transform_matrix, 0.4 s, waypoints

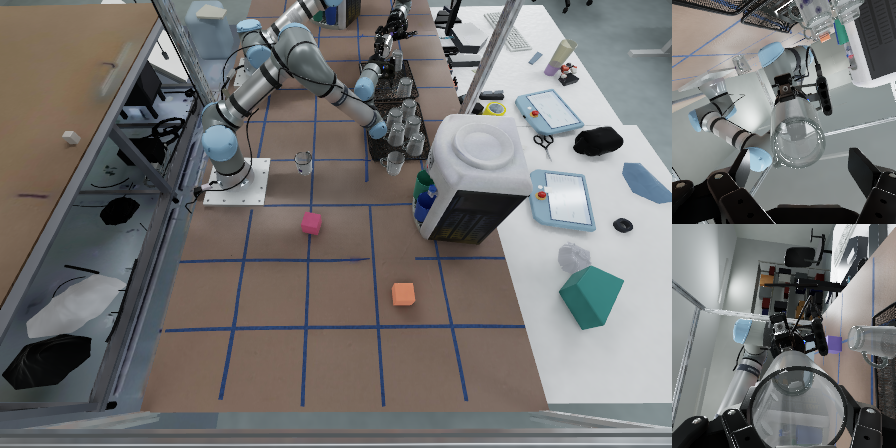R 633 200 234, 33 94 0, 13 -5 -99, 73. L 660 281 236, -33 -94 -1, 87 -31 38, 87. Camera 432 -1123 1004, -2 48 -88, 100 0 -2
right matrix: 0.934 0.127 0.335 0.633 -0.332 -0.046 0.942 0.200 0.135 -0.991 -0.001 0.234; gripper: 0.073
left matrix: 0.361 0.872 -0.331 0.660 -0.121 -0.308 -0.944 0.281 -0.925 0.380 -0.005 0.236; gripper: 0.087

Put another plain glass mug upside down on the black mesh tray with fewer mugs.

right matrix: 0.932 0.120 0.341 0.641 -0.337 -0.052 0.940 0.220 0.131 -0.991 -0.008 0.234; gripper: 0.033
left matrix: 0.360 0.873 -0.330 0.654 -0.127 -0.305 -0.944 0.261 -0.924 0.382 0.001 0.236; gripper: 0.088
